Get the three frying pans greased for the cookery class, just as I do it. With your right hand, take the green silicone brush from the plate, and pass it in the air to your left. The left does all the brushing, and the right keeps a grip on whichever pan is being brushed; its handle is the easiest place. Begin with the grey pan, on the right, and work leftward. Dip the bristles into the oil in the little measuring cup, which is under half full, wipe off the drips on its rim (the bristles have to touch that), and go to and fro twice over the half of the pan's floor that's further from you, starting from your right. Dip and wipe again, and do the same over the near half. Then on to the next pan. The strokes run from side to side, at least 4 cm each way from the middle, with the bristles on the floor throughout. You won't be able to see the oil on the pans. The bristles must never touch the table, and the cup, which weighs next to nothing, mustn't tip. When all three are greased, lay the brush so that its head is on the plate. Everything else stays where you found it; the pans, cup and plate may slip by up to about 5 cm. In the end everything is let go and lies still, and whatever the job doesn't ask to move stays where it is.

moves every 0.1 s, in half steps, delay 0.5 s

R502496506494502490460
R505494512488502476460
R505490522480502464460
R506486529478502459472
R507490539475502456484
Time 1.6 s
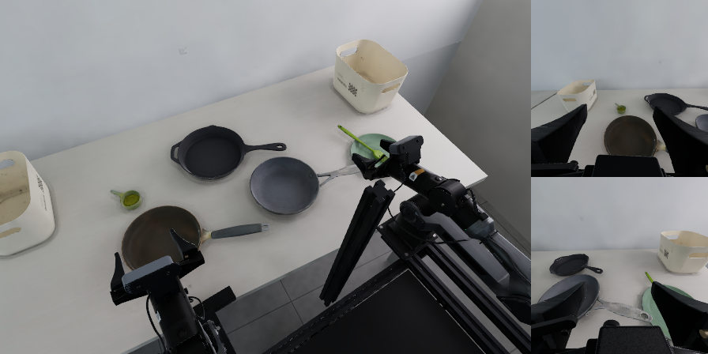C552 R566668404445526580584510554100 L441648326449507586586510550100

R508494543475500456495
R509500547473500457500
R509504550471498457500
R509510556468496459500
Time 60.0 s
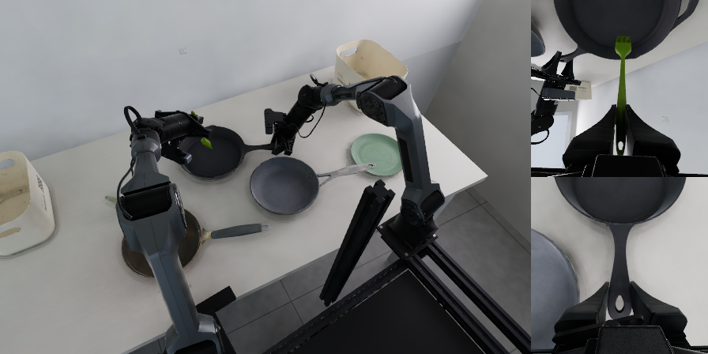C552 R504709439456590496493501600032 L452669432534553577410496543014

L520500514
L520500514503504500490
L522500513
L520500511
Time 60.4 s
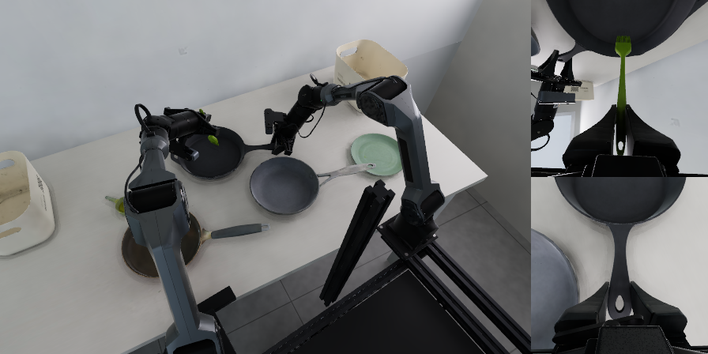C552 R504709439456590496493501600032 L456671436536552577411494545014

L517498507
L513496502
L508496501
L508494501
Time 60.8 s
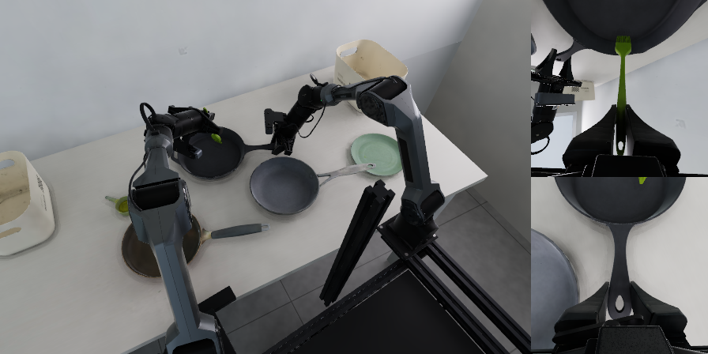C552 R504709439456590496493501600032 L458672438537552577412494546014

L508496501
L508496501
L506496500
L503496500
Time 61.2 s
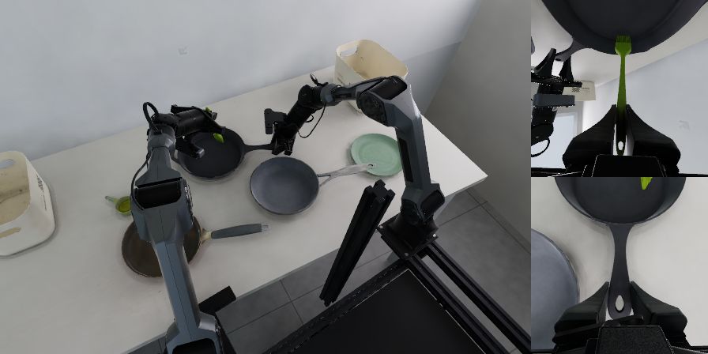C552 R504709439456590496493501600032 L459672439537552577412493547014

hold
hold
hold
L498520501
L500544503
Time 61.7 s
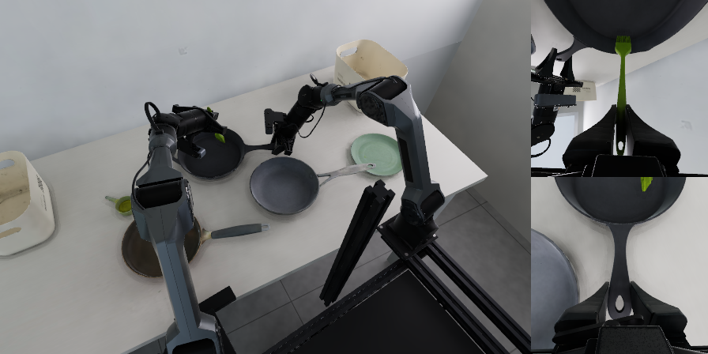C552 R504709439456590496493501600032 L460672439538552577412493547014

L500556503
L500562500
L474548483497498500490
L450528467496492498490
L443518462494490500490
L427504458496488501490
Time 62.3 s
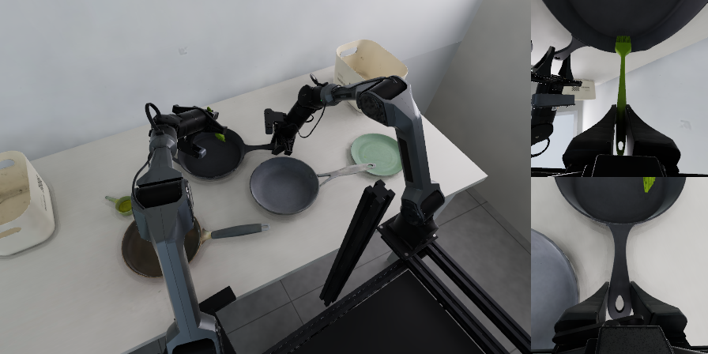C552 R504709439456590496493501600032 L460676440537550578412494546014

L421496454497488500490
L429498458497488500490
L428500456497488500490
L431500454497488500490
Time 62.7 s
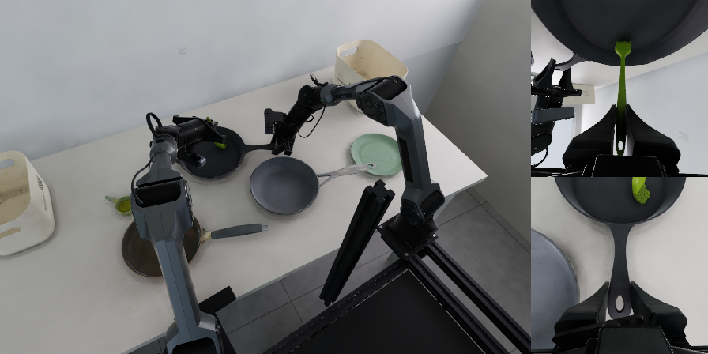C552 R504709439456590496493501600032 L455681436535552578410496543014

L438500456497490500490
L487498485500500500490
L536498514501510502490
L567498529504516502490
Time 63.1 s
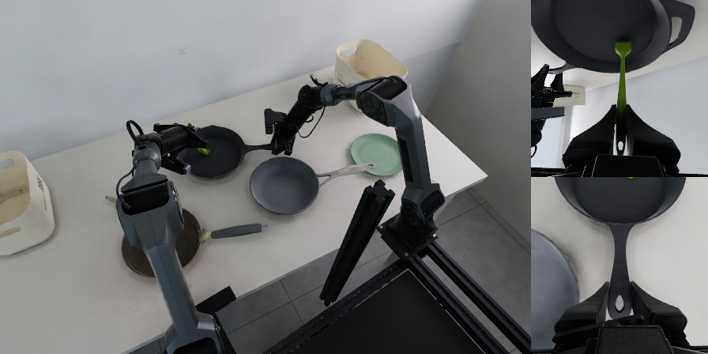C552 R504709439456590496493501600032 L442681430528553580406497535014

L584500539504518502490
L584510539501518502490
L575512538501516502490
L574512539501516502490
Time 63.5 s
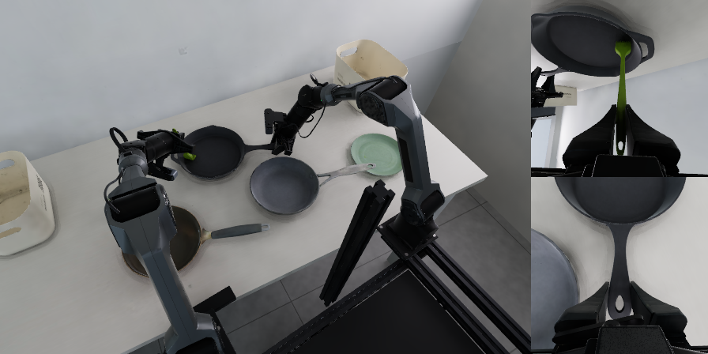C552 R504709439456590496493501600032 L437680427525554581405496532014

L574512539501516502490
L570514538501514502490
L521514506498504501490
L470516478494496500490
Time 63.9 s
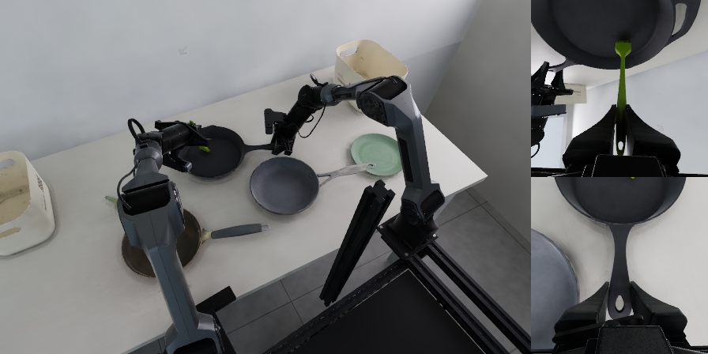C552 R504709439456590496493501600032 L451678434532551580409494541014

L440516462493490501490
L421508454494488500490
L417498453496486501490
L424498455497488500490
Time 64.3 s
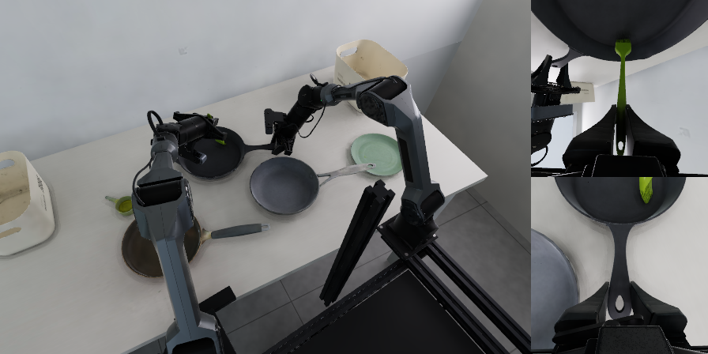C552 R504709439456590496493501600032 L462679440538549578412493547014

L424498452497488500490
L426500451497488500490
L431500451496488498490
L483498480500498500490
